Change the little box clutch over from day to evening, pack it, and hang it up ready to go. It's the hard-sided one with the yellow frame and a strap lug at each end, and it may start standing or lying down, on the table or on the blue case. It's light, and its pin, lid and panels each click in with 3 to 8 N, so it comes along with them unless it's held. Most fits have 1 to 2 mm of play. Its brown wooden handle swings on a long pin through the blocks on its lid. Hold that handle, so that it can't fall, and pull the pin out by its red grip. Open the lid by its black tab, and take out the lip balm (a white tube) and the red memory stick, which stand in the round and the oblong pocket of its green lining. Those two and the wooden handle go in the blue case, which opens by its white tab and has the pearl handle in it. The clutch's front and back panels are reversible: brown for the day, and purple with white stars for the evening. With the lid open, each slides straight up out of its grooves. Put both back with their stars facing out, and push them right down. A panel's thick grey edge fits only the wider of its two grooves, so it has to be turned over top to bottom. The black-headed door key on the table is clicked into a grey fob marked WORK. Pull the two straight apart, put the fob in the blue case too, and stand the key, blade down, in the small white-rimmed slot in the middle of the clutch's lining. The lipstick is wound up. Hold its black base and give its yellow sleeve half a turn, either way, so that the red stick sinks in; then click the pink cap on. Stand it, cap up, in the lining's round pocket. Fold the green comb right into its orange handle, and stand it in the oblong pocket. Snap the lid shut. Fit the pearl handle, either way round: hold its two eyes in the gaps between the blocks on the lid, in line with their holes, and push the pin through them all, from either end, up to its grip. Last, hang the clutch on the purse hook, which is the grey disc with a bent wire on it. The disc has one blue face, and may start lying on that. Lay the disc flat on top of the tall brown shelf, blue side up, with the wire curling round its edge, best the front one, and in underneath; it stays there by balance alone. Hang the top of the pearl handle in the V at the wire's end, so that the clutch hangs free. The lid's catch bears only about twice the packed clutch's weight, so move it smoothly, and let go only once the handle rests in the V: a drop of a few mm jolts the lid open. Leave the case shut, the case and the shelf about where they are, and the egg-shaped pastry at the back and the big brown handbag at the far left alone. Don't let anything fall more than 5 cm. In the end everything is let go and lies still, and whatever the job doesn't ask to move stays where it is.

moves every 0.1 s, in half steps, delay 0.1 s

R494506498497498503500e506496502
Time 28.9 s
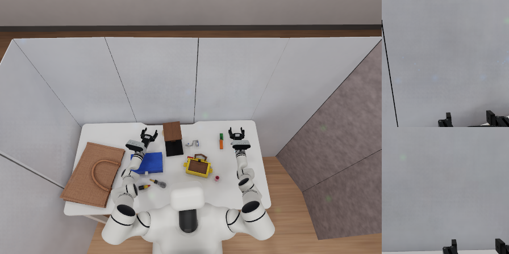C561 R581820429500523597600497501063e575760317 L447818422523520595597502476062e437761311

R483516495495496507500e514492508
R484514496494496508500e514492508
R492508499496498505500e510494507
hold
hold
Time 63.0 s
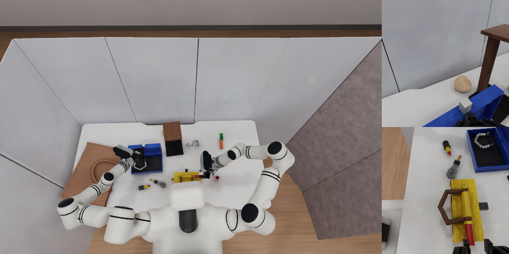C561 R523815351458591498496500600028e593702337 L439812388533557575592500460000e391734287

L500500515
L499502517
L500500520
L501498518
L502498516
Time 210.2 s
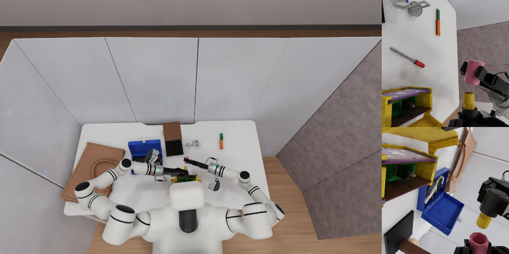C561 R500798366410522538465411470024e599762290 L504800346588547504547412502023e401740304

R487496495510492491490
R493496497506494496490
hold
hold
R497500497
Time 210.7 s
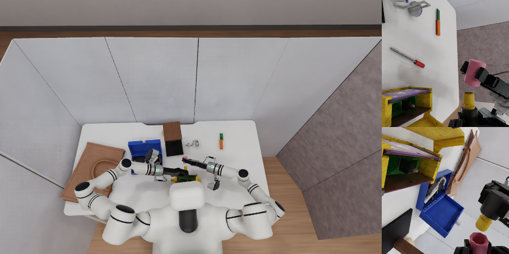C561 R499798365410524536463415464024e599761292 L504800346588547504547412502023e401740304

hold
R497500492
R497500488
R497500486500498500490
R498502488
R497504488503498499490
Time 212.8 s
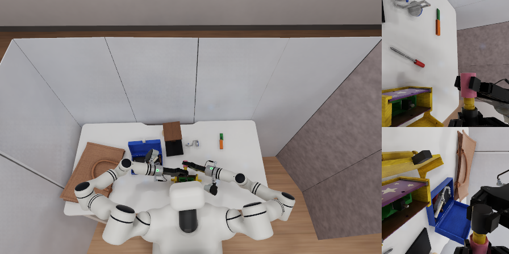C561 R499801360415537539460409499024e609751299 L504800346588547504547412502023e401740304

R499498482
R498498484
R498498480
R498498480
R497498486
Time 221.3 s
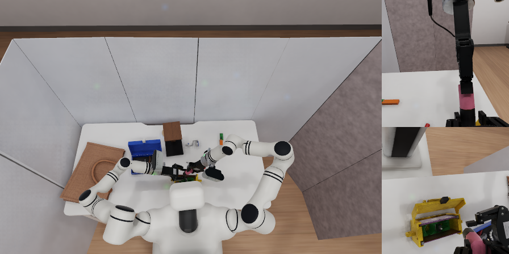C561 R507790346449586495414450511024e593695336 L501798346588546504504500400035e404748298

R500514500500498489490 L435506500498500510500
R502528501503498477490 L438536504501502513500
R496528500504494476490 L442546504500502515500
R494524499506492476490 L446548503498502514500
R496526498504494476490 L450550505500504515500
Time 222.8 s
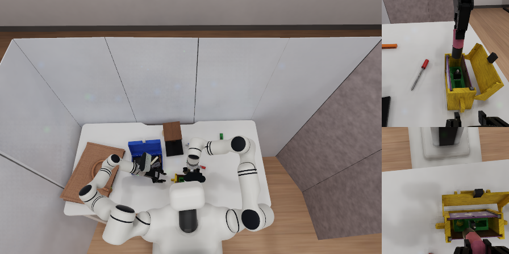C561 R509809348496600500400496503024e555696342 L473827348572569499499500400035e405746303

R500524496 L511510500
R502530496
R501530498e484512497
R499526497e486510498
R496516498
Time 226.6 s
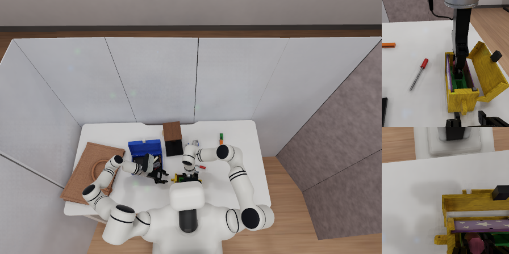C561 R509831347502600498400502501030e546712341 L476829348572569499499500400035e407748304

R502460505501500503500
R505422509
R524434536510498507500
R544466556518498510500
R544484549516500509500
R540488550514500508500
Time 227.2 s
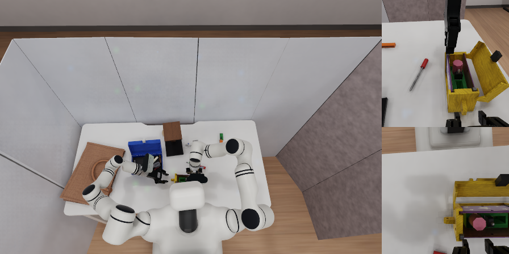C561 R514820354497600505400497499030e554702343 L476829348572569499499500400035e407748304

R545492554516500509500
R550494556518500510500e540470498
R547494553516500509500e534472497
R542490555518500508500
R542492555518502508500
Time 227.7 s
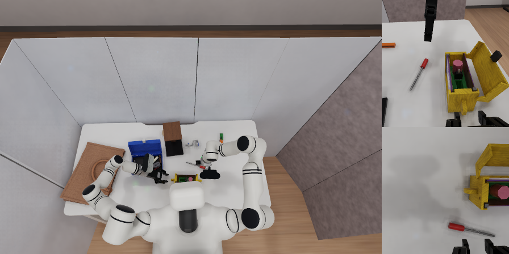C561 R526819367490597520401490498030e564696343 L476829348572569499499500400035e407748304

R546500550516500503500
R545506552516502503500
R547508548515502500500
R551514548516504498500
R552518552517506496500
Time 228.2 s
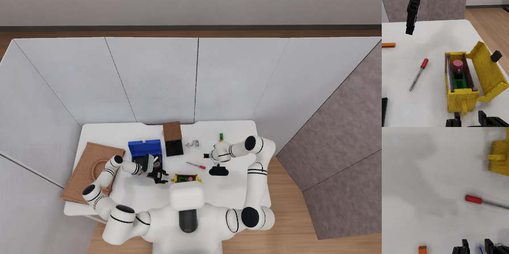C561 R537820381487593535401488497030e572698342 L476829348572569499499500400035e407748304

R555520549515504495500
R552520551516504494500
R553522549517506492500
R547522544514506493500
R531516524507504494500
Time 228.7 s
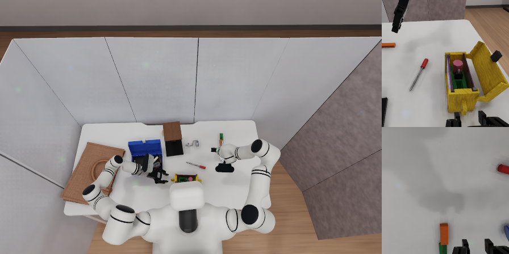C561 R549825395493587549400493499030e580707342 L476829348572569499499500400035e407748304

R524512521506504496500
R520510524509502495500
R526510522509502495500
R519510517506502496500
R516508513503502497500
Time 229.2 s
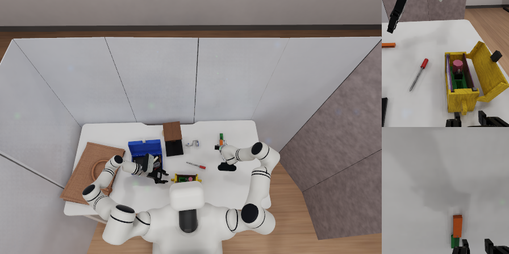C561 R555827401498583555400497500030e581713342 L476829348572569499499500400035e407748304

R512504512503502497500
R511504511
R511504511503502497500
R511504511505502498500
R509506508
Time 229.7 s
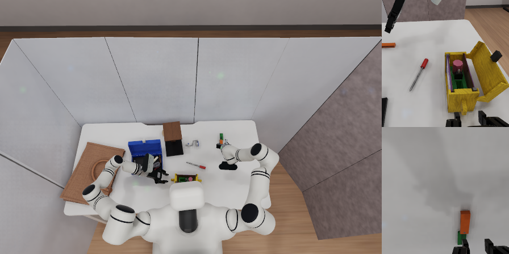C561 R558828404500582558400500501030e581715342 L476829348572569499499500400035e407748304

R507504503
hold
hold
hold
R499524517498498499500
R501546533
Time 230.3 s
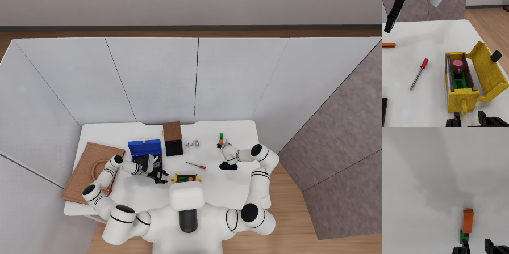C561 R559830405501581559400500501030e581717341 L476829348572569499499500400035e407748304

R498538525497498501500
R491534516
R494532519497498501500
R493528521
R491524516
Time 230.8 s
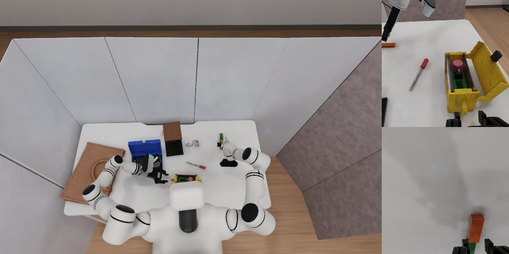C561 R561839412501582557400501499030e574725341 L476829348572569499498500400035e407748304

R489512511
R491510507
R494512508
R493510510499500502500
R492510509
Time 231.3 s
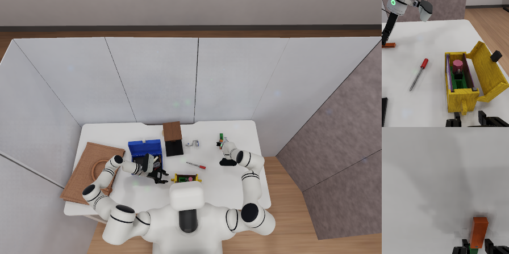C561 R561843414500583556400501498030e569730340 L476829348572569499498500400035e407748304

R491510511
R492512508
R499510502
R504506500
R504502500
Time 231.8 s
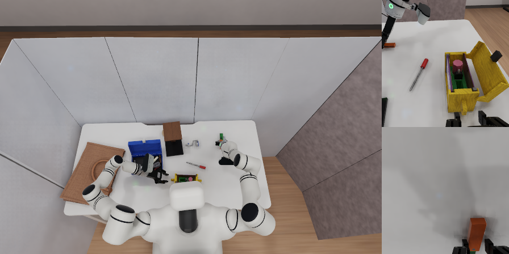C561 R559845416499582557400500497030e567734339 L476829348572569499498500400035e407748304

R503500499500502500471
R500500500500502500471
R498500499500500500482
R498500499499500502482
R500500500500498500482
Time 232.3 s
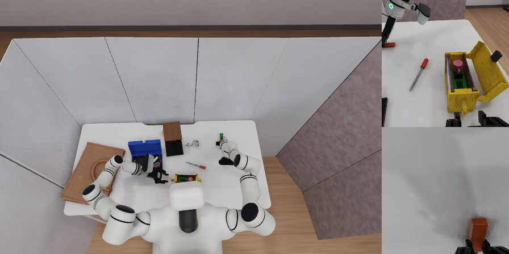C561 R559845416499583556400500498019e567734339 L476829348572569499498500400035e407748304

hold
hold
hold
hold
R501470494500502500490 L502488501493492501500
R499442487 L504478502486484503500
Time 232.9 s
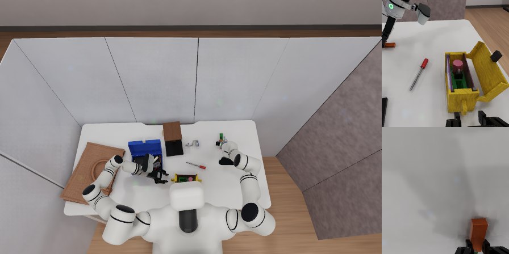C561 R560845415500583556400499500019e567732339 L476829348572569499500499400035e406747304

R492418492501496498490 L504472500484482502500
R503438503e525440513 L501484498491490501500
R497450492497510503490 L503478499487486501500
R473454467490522509490 L506466501478476501500
R456450460488528512490 L508458501478474501500
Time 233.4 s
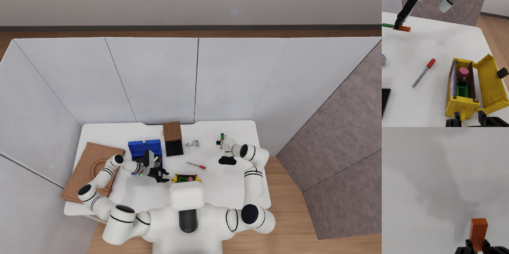C561 R558833410501585553400497506019e570717343 L478823348572570500516483403035e403744303

R457452462488532512490 L506458501476474501500
R474470480494520508490 L503474499487486501500
R473472477492518508490 L502474501488486502500
R468466463487526510490 L506466501478478501500
R469472476493518510490 L504474502487486501500
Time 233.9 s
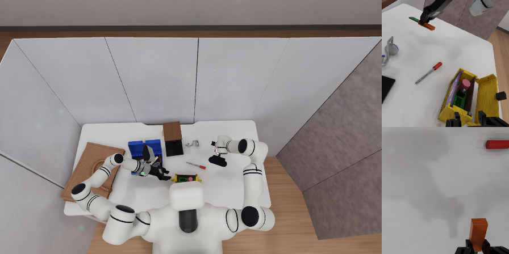C561 R549824400503590543405490530019e567706344 L479814348571570501536466413035e399738302

R477472477492518508490 L506474502488486502500
R470468463487526510490 L507466499478476501500
R471474477493518510490 L504472502487486501500
R478474475492520508490 L504474502488486502500
R468466463487528510490 L506466501478478501500
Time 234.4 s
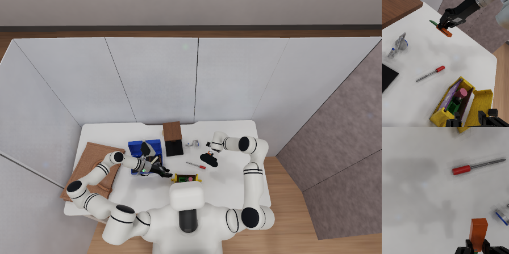C561 R542818392503594534413485548019e566699343 L481807349570571502549454426035e397732304

R469474476492518509490 L506472501487486501500
R476476475492518508490 L506472502488486502500
R470468459489528511490 L507466499480478502500
R471474472492518509490 L504474502487486501500
R476478475492518508490 L504474500487486501500
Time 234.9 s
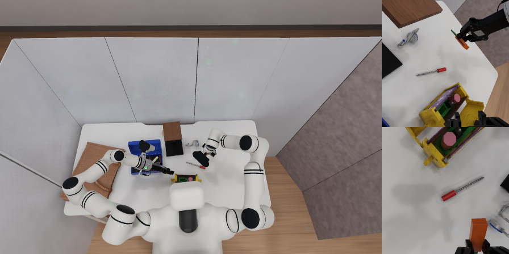C561 R533811383500597525427483566019e565694342 L483799349569572503561443445035e395725305

R469478461486530512490 L507464499478476501500
R454476450485532515490 L510454502478474501500
R458482452486532513490 L507456503478474501500
R459486448486530513490 L508458501475474502500
R457486449486530513490 L510458502475474502500
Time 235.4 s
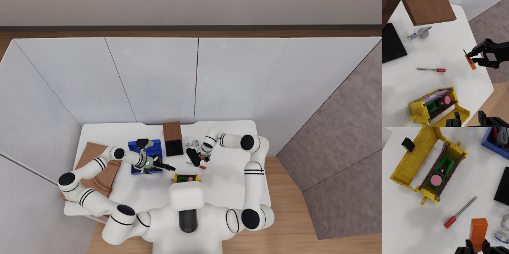C561 R524807372494599514450485585019e565691341 L485790349568573503571435475035e394716307

R455488448486530513490e490482493 L511458500478474501500
R454488450485530515490e490482493 L511458500478474501500
R458486456487526514490 L523494501487486501493
R467488466492522509490 L535524504496496500493
R474492474492518508490 L536534496496498500495
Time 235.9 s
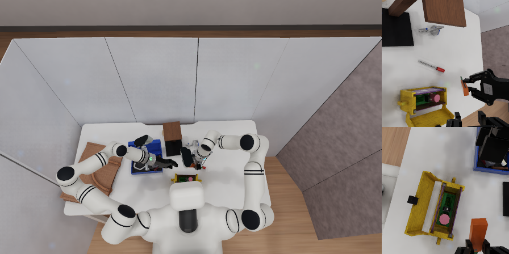C561 R514804359484599504476493597019e564687340 L489784350567575503575433502032e396708311

R480494481495512507490 L530522500
R483494484495510507490 L515510500
R484494482496510505490 L505502498
R485494485496510505490
R486496487496508505490
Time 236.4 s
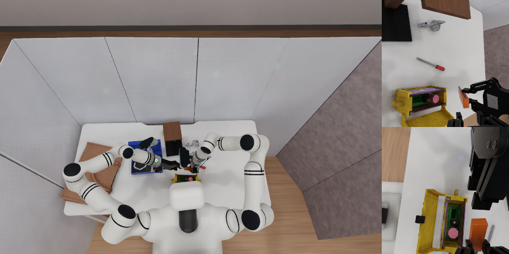C561 R509803353480598501488497599019e563686340 L493788350567575503574433503029e399711314

R487496490497508503490
R488496488497506503490
R488496488497506503490
R489496489498506504490
R492496494
